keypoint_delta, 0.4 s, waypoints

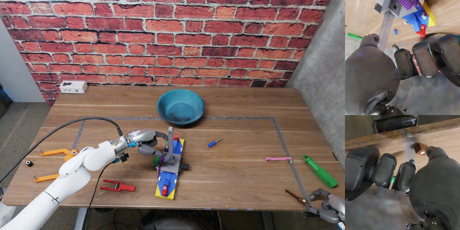R 544 856 291, -45 79 42, -69 0 -72, 32, tips -21 -135 248, -18 -175 248, -3 -137 150, 18 -140 143, 34 -151 127. L -28 746 467, 70 70 -13, 19 -1 98, 33, tips -46 144 238, -45 185 237, -19 146 142, 0 150 131, 19 159 122. Camera 890, 0 75 66, 100 0 0

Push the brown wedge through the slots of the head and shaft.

R487524510506503501499502495t500500500i500500500m500500500 L500500500501500505499500496t500500500i500500500
